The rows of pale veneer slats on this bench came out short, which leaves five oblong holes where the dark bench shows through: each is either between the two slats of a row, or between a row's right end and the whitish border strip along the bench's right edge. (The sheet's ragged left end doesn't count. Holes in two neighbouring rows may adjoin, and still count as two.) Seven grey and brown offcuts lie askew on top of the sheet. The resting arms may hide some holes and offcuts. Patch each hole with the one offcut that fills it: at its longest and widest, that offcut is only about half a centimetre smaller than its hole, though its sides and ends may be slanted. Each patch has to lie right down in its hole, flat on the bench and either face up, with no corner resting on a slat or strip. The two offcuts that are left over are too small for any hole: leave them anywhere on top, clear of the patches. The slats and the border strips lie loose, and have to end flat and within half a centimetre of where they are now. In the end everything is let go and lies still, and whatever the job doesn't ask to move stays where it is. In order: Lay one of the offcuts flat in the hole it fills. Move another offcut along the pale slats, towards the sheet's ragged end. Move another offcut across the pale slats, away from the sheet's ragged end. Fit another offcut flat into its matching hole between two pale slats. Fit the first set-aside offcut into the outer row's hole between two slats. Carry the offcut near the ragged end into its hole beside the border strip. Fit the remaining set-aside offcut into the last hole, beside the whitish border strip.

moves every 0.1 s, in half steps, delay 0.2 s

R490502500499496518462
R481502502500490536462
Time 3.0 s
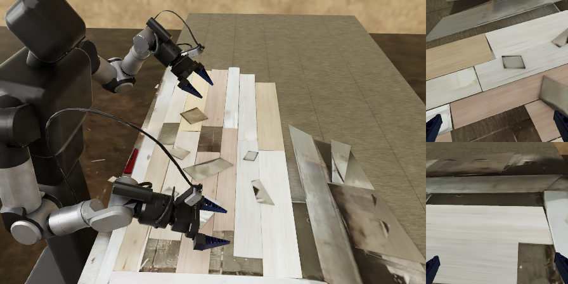C537 R511698415596529505505502400104e383690414 L495666550575559471463502407103e402667588

R473488504500492554476e588462424
R459492507497494569494e626440427
R452488520495506573500
R447492527496520572500
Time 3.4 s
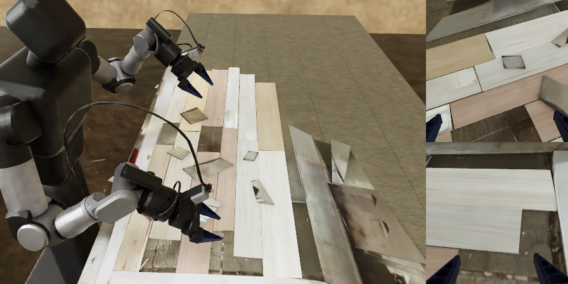C537 R503700416575565510509506401067e396683406 L495666550575559471463502407103e402667588

R445494544503538562500
R446494551506554552500e591354409
R433504544503572546500e581348422
R428506545503588542500e574360461
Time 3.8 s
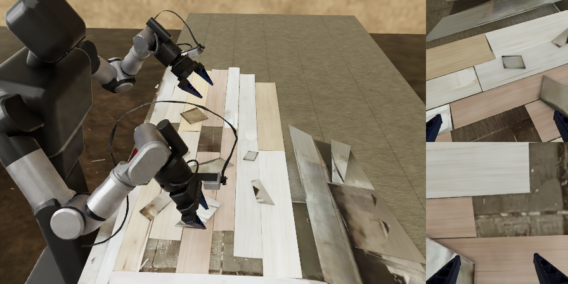C537 R493699425543590502485509402067e419667400 L495666550575559471463502407103e402667588

R429506546503598533500e563386493
R433504551503604526500e554408513
R440502556504606517500e544430526
R445502559502604512500e538448534
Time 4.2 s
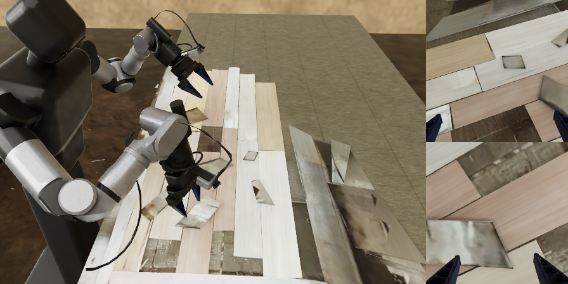C537 R484699434524597491443507418067e428650394 L495666550575559471463502407103e402667588

R448502563502600509500e532462536
R449502564501594504500
R452504562500588503500
R452506559500580503500
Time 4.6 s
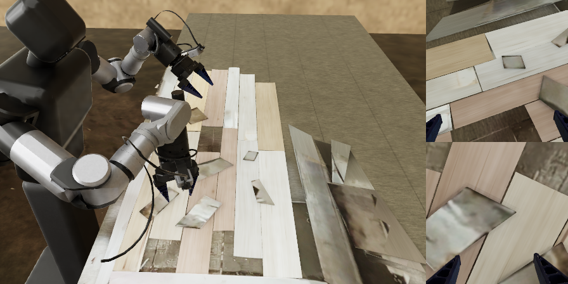C537 R473700445507598483404503473067e435641400 L495666550575559471463502407103e402667588

R454508558500576503500
R453510556501576502500
R459514545501556502500
R465520533500538503500e504496512
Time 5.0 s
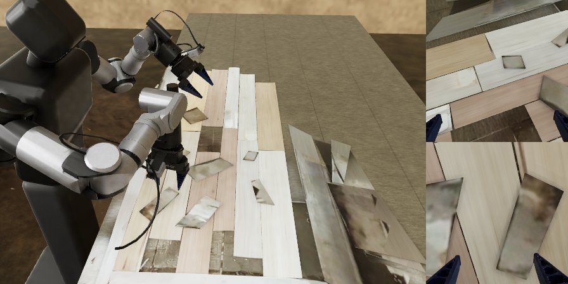C537 R463701457495598483407501536067e438640407 L495666550575559471463502407103e402667588

R480514516500520503500e504488502
R497502503
hold
hold
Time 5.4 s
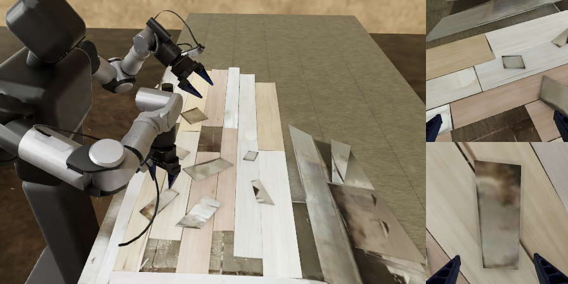C537 R458704463490598485418500557067e439640410 L495666550575559471463502407103e402667588

hold
R495516497
R491532492
R487554487
R486566488e495502481
R487558490e499490486
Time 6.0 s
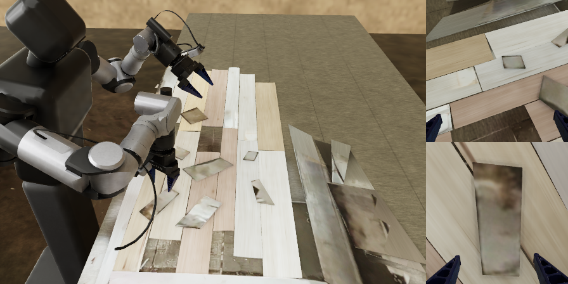C537 R456710462490599486418500557067e438641408 L495666550575559471463502407103e402667588

R494544489
R499530496
R497522497
R498510501e503488500
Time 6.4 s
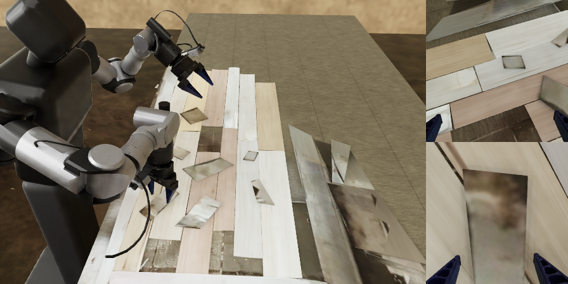C537 R455719461490598486418500557067e437642406 L495666550575559471463502407103e402667588

R498506501e504486499
R505500496
hold
hold
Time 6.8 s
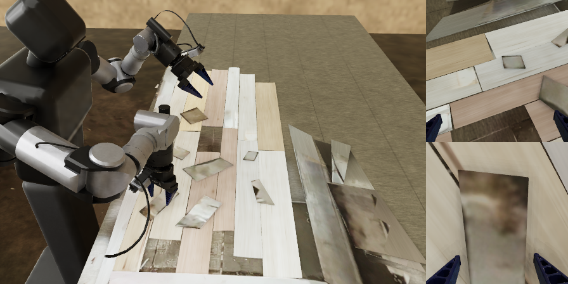C537 R454721461490598486418500557067e438641407 L495666550575559471463502407103e402667588

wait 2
R500506500
R499512498
R499514498
R497512500
R498506501e503490500
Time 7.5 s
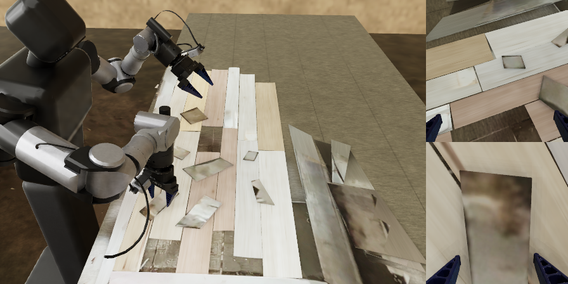C537 R455722460490598486418500557067e438641406 L495666550575559471463502407103e402667588

R498506501e503490500
R498506501
R498506501
R497506500
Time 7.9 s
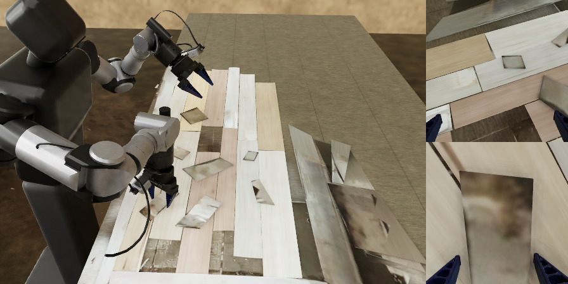C537 R455722460490598485418500557067e438640407 L495666550575559471463502407103e402667588

R497506500
R498506501
R498506501
R497500500
R497496500
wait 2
R500500500500498500479
R500500500500498500479
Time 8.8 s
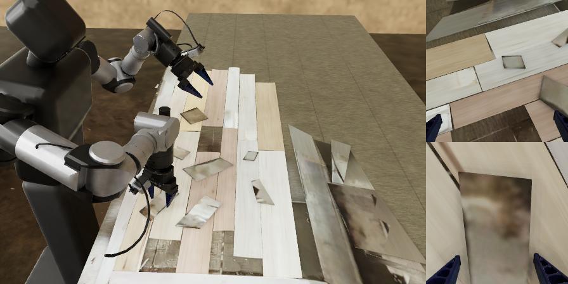C537 R454722460490598486418500557067e438640406 L495666550575559471463502407103e402667588

R500500500500500500489
R500500500500500500493
R500500500500500500493
R500500500500500500493
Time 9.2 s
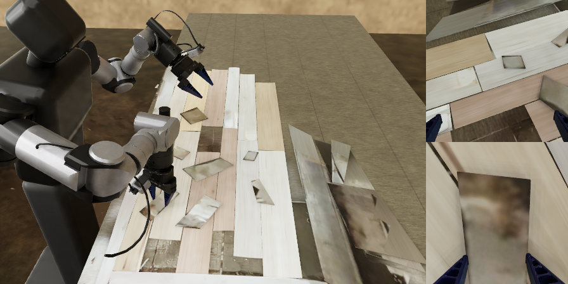C537 R454722460490598486418500557053e438639406 L495666550575559471463502407103e402667588

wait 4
R511476488499496498490
R524454476499490498490
R558452448499480496504
R582460424499474496500
R594474409499474496500
R595484411498472494500
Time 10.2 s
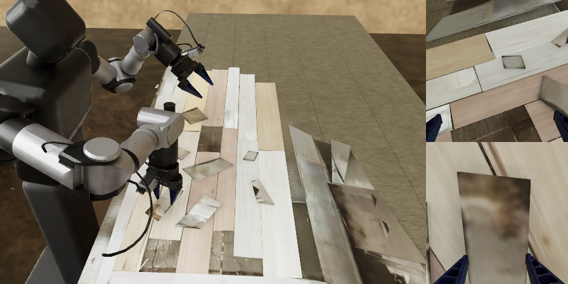C537 R465713450494598483410502543053e437634402 L495666550575559471463502407103e402667588

R596494408498472494490
R596500408498472494490
R595508404498474494504
R593510405499474496500
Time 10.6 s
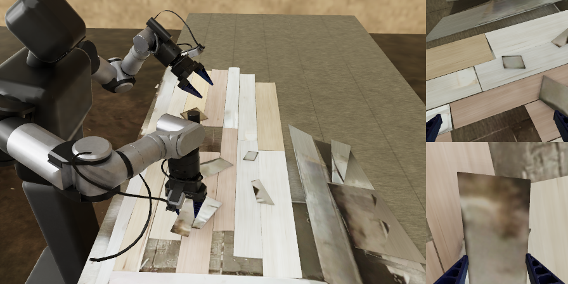C537 R482712434501598482403505523053e436630397 L495666550575559471463502407103e402667588

R572516424499480496500
R553520447499488496500
R524514476499494498500
R506506488
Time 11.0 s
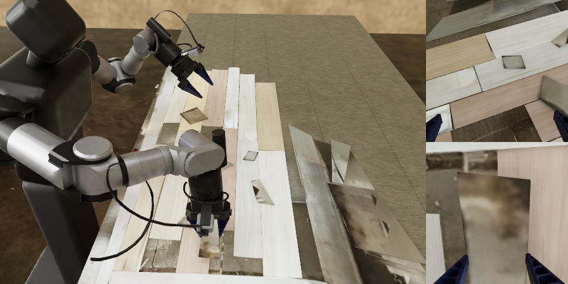C537 R499714417508598482400508504053e436631398 L495666550575559471463502407103e402667588

hold
hold
hold
hold
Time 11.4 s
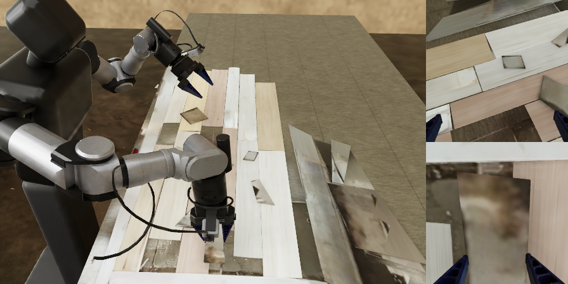C537 R501715415508598482400509503053e437632399 L495666550575559471463502407103e402667588

R511510494
R518518488
R522522485
R522524485
R512520490
R505514493
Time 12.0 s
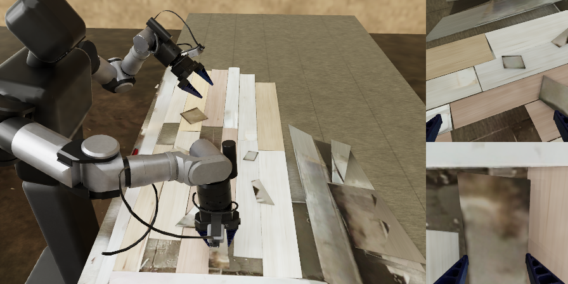C537 R505719413508598482400509502053e438634403 L495666550575559471463502407103e402667588

R502508496
R502504499
hold
hold
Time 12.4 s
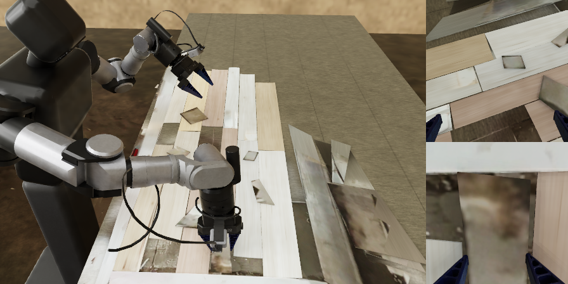C537 R505721412508598481400509503053e439635406 L495666550575559471463502407103e402667588

hold
hold
R500500500502500499514
R500500500500500500507
hold
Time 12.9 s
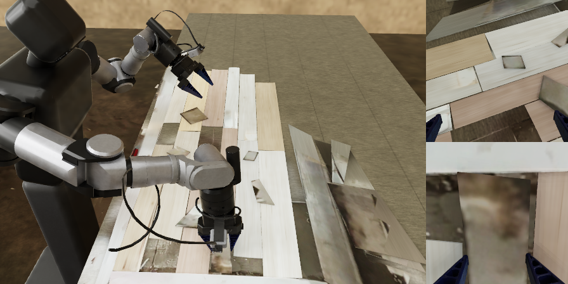C537 R506721412508598482400509503055e439635406 L495666550575559471463502407103e402667588

hold
hold
hold
hold
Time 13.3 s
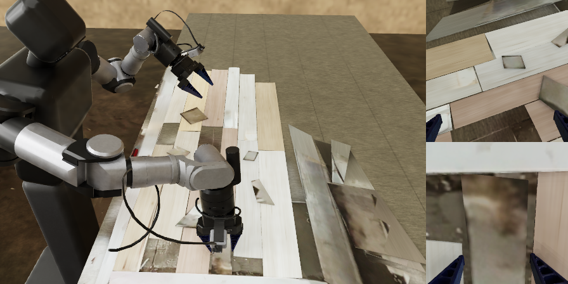C537 R506721412508598482400509503060e439635405 L495666550575559471463502407103e402667588

R496476508503504500500
R491452515503508500500
R481436546508518501523
R466436576512528503523
R460446594514534504513
R455458597515536503500
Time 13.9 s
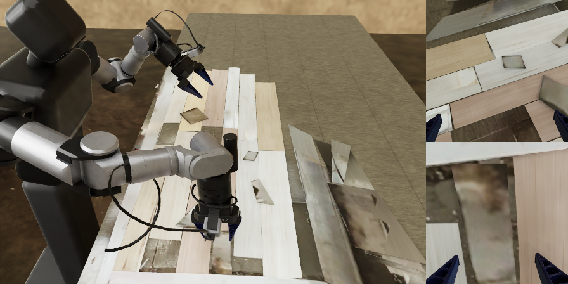C537 R502711418505599485401507516075e438631402 L495666550575559471463502407103e402667588

R452474600516538500500
R450484601516538500500
R459506579513526500500
R471520554510516500500e496528498
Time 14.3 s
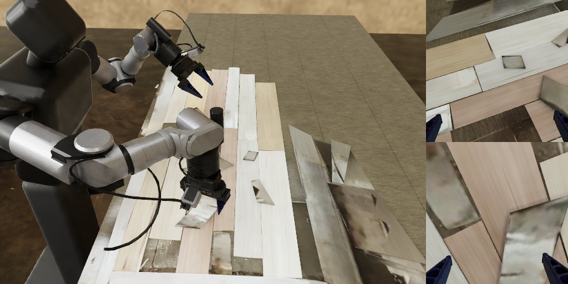C537 R493703438500600494411503545082e438628400 L495666550575559471463502407103e402667588

R485516523504508502500e497522500
R493506511
hold
hold
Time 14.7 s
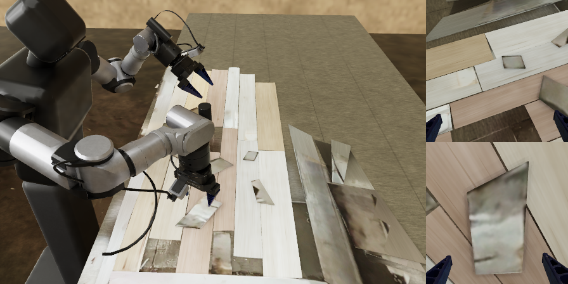C537 R488706447500600500416500554082e437631400 L495666550575559471463502407103e402667588

hold
R500516503
R500532503
R497556500
R499570498
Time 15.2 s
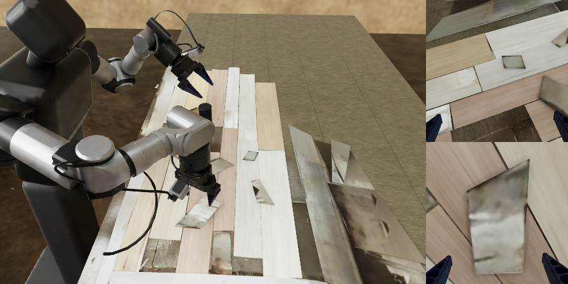C537 R488707447500600500416500554082e437632401 L495666550575559471463502407103e402667588

R496562498
R496546498
R499530498
R497524500
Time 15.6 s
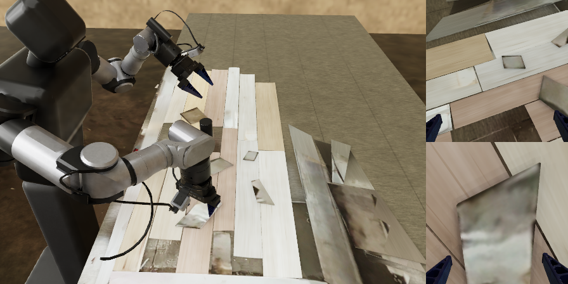C537 R488719447500600500416500554082e437637402 L495666550575559471463502407103e402667588

R499516498
R497512500
R499508498
R498506501
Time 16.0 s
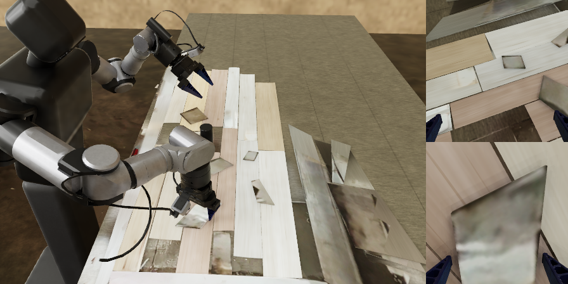C537 R488722447500600500416500554082e437639402 L495666550575559471463502407103e402667588

R500504500
R499504498
R497504500
R497504500
R497504500
R497504500
R499502498
R499498498
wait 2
R498498501500500500480
R498498501500500500480
R500500500500500500489
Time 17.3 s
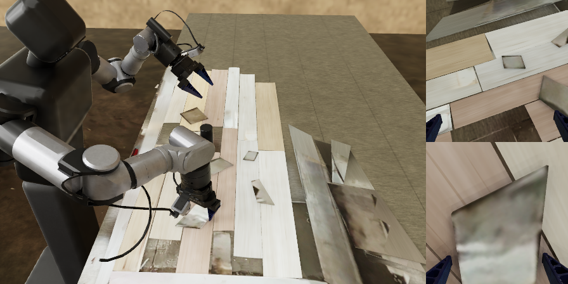C537 R488722447500600500416500554078e437639402 L495666550575559471463502407103e402667588

R499500498500500500494
R499500498500500500493
R500500500500500500493
R500500500500500500504
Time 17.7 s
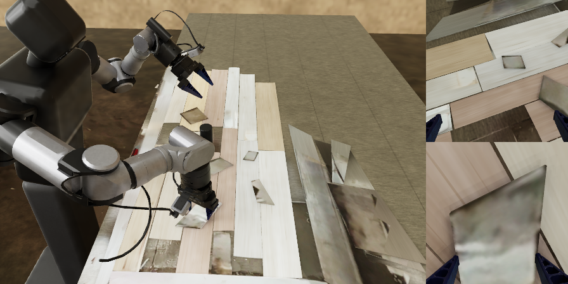C537 R488722447500600500416500554069e437639402 L495666550575559471463502407103e402667588

hold
R500500500500500500490
hold
R490472510500498500504
R479446519500496500500
R450438553500486497500
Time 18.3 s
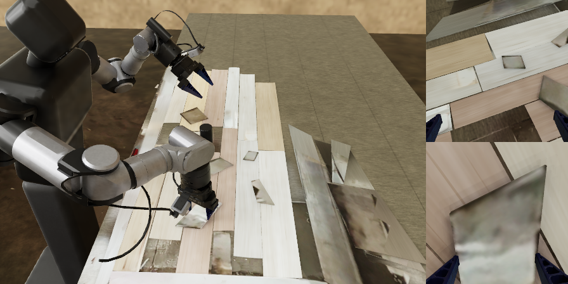C537 R486721447499600499416499554069e437638402 L495666550575559471463502407103e402667588

R420448579500478497500
R404480595502474499500
R403508593502474499500
R423534570500480500500e501540530
